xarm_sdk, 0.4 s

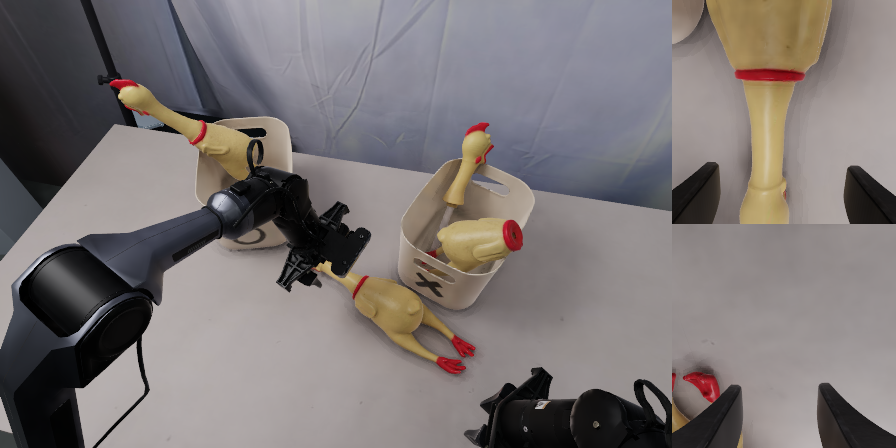R 198 -186 83, 18 32 -93, -90 44 -2, 40. L 397 81 98, 17 -24 -96, -88 40 -26, 65. Camera 9 -18 723, 60 13 -79, 21 -98 0
right.set_servo_cartesian([198.0, -186.4, 82.9, -178.6, 21.7, -115.9])
right.set_gripper_position(342)
left.set_servo_cartesian([396.8, 80.5, 97.9, -164.9, -8.3, -116.4])
left.set_gripper_position(559)

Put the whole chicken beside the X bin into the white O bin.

right.set_servo_cartesian([198.0, -186.4, 82.9, -178.7, 21.7, -115.9])
right.set_gripper_position(340)
left.set_servo_cartesian([395.5, 75.9, 100.8, -164.9, -9.4, -117.2])
left.set_gripper_position(560)
